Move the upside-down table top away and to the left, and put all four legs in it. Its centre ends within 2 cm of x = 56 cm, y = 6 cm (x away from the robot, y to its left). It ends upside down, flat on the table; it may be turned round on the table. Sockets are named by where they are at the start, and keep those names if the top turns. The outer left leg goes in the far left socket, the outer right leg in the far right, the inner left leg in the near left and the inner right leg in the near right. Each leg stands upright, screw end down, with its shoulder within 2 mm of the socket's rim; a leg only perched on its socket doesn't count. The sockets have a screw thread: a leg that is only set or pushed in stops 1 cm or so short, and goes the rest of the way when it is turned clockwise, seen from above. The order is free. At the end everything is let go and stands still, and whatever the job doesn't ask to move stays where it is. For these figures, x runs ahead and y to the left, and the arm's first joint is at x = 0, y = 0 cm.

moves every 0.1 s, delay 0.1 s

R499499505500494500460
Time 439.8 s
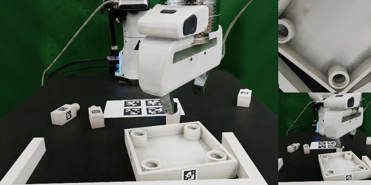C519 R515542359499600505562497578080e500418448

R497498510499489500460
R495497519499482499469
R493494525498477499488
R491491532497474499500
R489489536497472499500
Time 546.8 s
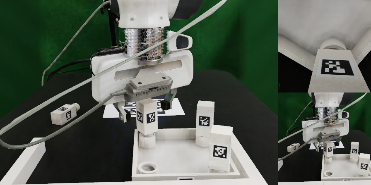C519 R500553375500600500415501448079e494416450

hold
R500502499
R500502499
R500502499
R500502499
R500502499
R500502499
R500502499
R500502499
R500502499500500500460
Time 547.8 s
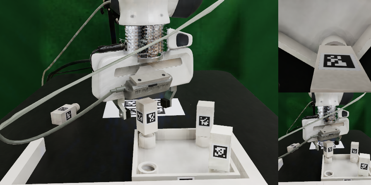C519 R500552375500600500414500449079e494416451

R500502498500500500460
R500502498500500500461
R500502498500500500480
R500501498500500500493
R500501498
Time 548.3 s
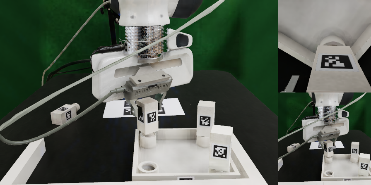C519 R500553375500600500414500449030e494416451

R500501498
R500501498
R499501498499506501506
R499502499499512502500
R499502499499525502500
R499502500499535501500
R500502500499551500500e507501499
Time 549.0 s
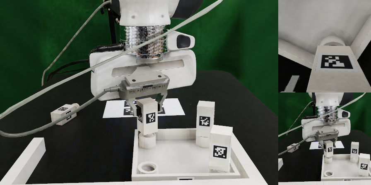C519 R500553375499600500406499467030e495416451

R500502501499563499500e509501499
R501502501499573498500
R501502501499577498500
R502502501499578498500
R502502501499579498500
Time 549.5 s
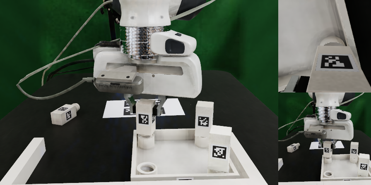C519 R500553375499600499414499551030e499416451

R502502501499579498500
R502502501499579498500
R502502501499579498500
R502502501499579498500
R501501500499579498500
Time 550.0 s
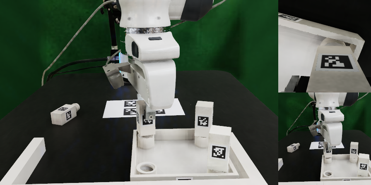C519 R500553375499600498498502600030e505416450

R501501500499579498500e516502500
R501501500499579498500e516502500
R501501500499580498500
R501501500499580498500
R501500499499580498500
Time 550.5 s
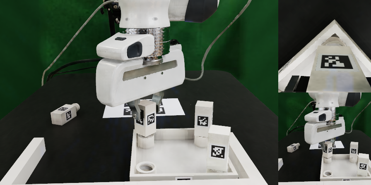C519 R500554375499600498584502554030e511417451

R502500499499579498500
R502500499499579498500
R502500500499579497500
R502500500500579497500
R502500500500579497500
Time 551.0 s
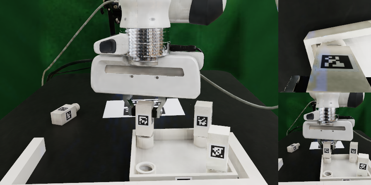C519 R499554375497600497591501458030e519419451

R503500500500580497500
R503500500499576497500e520507502
R504500500499572496500e519506502
R504500500500564496500
R504500501500557496500
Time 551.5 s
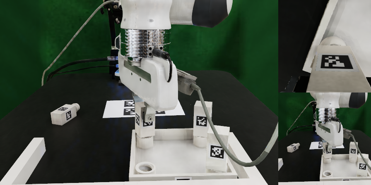C519 R498554375496600497518498402030e526421452

R504500500500547496500
R505499500500539497500
R505499501500525497500
R505499501501514497500
R505499501501507497500
